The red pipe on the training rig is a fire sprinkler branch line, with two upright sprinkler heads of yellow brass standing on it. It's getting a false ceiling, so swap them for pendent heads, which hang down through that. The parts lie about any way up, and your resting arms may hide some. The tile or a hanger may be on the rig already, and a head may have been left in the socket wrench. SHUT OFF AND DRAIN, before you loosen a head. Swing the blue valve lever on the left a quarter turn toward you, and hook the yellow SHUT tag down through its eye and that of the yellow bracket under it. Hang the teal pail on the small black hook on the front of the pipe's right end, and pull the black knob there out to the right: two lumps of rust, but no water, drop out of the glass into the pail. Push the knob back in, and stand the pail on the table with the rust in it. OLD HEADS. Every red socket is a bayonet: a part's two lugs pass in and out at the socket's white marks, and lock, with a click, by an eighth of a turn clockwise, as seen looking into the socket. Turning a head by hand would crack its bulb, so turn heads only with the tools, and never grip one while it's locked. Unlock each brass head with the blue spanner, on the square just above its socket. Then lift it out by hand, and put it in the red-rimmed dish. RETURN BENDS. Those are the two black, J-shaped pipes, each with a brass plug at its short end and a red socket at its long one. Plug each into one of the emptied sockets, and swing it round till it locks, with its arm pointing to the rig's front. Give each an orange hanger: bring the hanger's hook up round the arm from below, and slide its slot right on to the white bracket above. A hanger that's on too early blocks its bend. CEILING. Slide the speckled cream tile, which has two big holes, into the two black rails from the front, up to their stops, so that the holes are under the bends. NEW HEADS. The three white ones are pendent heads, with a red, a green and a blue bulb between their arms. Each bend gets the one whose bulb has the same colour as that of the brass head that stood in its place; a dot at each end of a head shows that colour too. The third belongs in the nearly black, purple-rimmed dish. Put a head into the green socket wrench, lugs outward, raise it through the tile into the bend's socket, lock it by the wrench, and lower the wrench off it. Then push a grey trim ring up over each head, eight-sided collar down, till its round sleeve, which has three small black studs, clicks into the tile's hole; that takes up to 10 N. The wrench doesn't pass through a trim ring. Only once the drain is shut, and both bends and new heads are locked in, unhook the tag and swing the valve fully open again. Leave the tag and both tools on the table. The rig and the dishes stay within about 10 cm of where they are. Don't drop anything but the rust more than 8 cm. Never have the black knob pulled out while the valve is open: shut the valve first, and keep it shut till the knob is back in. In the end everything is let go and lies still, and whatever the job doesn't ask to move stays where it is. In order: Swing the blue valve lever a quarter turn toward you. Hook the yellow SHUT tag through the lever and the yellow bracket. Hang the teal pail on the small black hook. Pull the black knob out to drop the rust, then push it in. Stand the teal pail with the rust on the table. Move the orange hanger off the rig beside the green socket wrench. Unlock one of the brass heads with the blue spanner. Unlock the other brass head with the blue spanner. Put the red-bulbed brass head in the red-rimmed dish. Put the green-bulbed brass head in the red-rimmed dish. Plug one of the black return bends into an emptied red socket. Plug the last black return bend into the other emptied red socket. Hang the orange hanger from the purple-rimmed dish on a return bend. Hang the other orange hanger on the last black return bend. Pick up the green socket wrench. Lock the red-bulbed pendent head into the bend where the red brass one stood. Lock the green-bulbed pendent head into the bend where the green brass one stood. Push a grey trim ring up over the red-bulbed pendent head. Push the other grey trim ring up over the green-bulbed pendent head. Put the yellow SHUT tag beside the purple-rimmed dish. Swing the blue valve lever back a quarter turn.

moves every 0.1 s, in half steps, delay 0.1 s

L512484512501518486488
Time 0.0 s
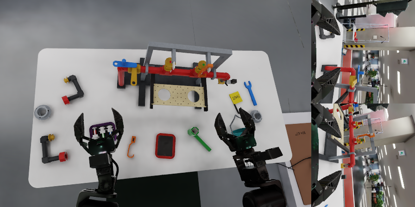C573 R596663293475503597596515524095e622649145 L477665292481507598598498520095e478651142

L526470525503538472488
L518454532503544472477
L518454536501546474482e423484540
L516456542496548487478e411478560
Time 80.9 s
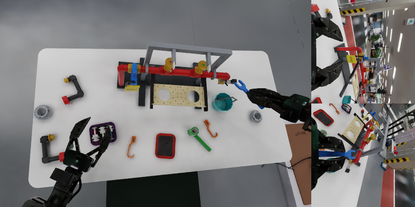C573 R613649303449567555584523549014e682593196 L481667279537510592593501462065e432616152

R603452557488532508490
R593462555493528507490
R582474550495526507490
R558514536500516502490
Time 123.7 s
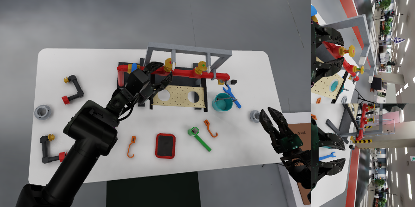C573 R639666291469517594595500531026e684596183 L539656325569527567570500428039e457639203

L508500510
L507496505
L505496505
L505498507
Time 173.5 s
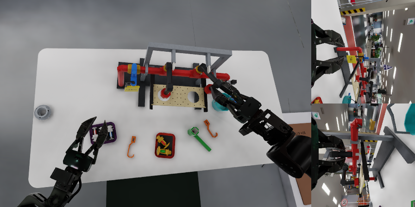C573 R581657310433525570428500431018e673621196 L481667279537511592593501462030e426608164

hold
hold
R502500500498500498490
R502498500495500495490
R500502500
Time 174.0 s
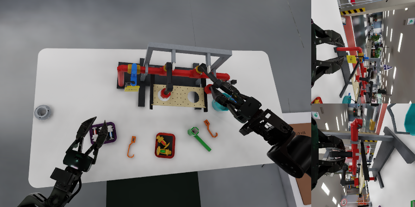C573 R581657311433526570428500431018e673620196 L481667279537511592593501462030e426608164

R500510500
R500516500
R500500500
R500500500
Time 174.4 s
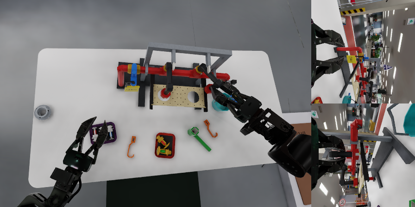C573 R581658311433528569428500431018e673620197 L481667279537511592593501462030e426608164

hold
hold
hold
R500504500
R500510500497500495490
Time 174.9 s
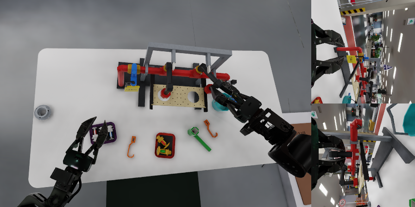C573 R581658311434528569428500431018e673620197 L481667279537511592593501462030e426608164

R500510500
R500504500
R500500500
hold
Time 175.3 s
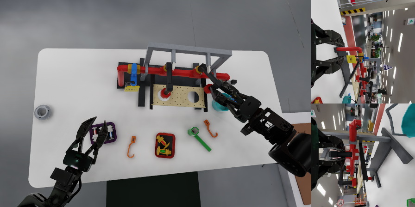C573 R581659311434530569428501431018e673619197 L481667279537511592593501462030e426608164

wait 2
R500496498496500497490
R501492496491502492490
R501488496489502492490
R500500500500500500490
R500500500500500500490
